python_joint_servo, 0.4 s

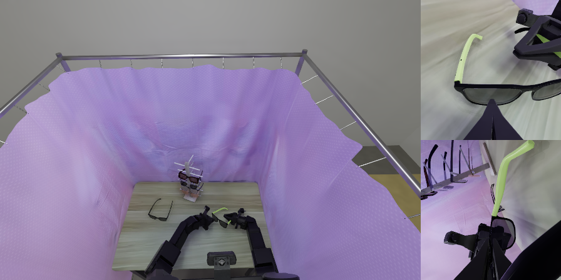R joints -15 6 5 -58 -99 -6 64, 460 -77 78, 39 91 -16, -40 1 -92, 4. L joints 22 -13 -37 62 43 -31 -34, 443 5 59, 29 -77 -57, -72 -56 40, 0. Camera -48 44 1371, 68 -2 -73, -3 -100 0
right.servo_j([-0.265, 0.107, 0.087, -1.009, -1.722, -0.109, 1.115])
right.gripper.move(0.004)
left.servo_j([0.391, -0.234, -0.641, 1.087, 0.748, -0.539, -0.597])
left.gripper.move(0.000)

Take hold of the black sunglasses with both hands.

right.servo_j([-0.262, 0.097, 0.087, -1.007, -1.726, -0.105, 1.128])
right.gripper.move(0.000)
left.servo_j([0.372, -0.259, -0.632, 1.121, 0.757, -0.537, -0.605])
left.gripper.move(0.040)
